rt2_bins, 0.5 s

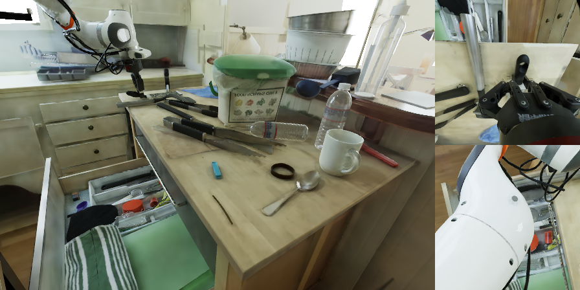R 699 323 20, 15 0 -99, 27 96 4, 27. Camera 197 -636 312, 66 59 -48, 68 -73 4

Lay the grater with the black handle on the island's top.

0 128 128 128 128 128 128 134
